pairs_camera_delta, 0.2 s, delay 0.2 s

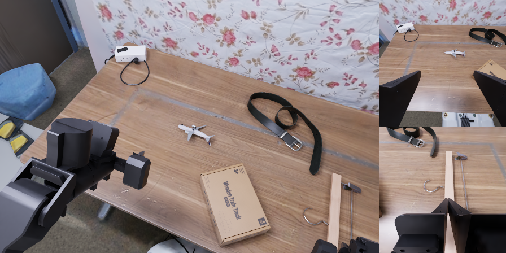R 393 307 628, 23 -18 96, 94 29 -17, 0. L -151 51 563, 28 -24 93, 93 30 -20, 86. Camera 783, 1 -57 -82

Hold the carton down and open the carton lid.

R: position x=-41 y=-21 z=+46 rotation rx=+6.9 ry=-4.4 rz=-8.4 | L: position x=+0 y=+0 z=+0
